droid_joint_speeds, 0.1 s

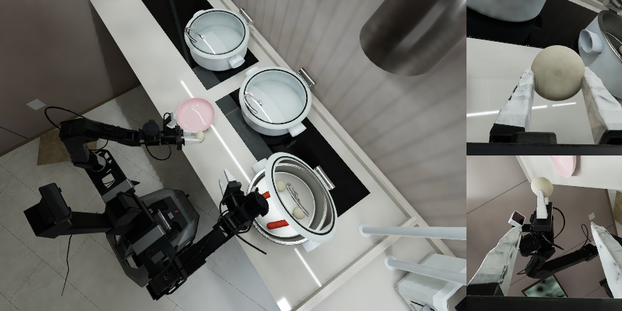R joints -1 127 -128 55 64 61, 448 -179 211, 24 90 -36, -47 -22 -85, 72. L joints -35 116 -71 -32 5 -31, 470 32 166, 85 -47 -25, -31 -83 47, 42. Camera 371 -336 1009, 19 24 -95, 79 -61 0

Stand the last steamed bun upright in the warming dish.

[0.25, -0.09, 0.69, -1.17, 0.34, 1.13, 0.27, -0.11, 0.18, 0.20, -0.95, -0.13, -0.09, 0.65]
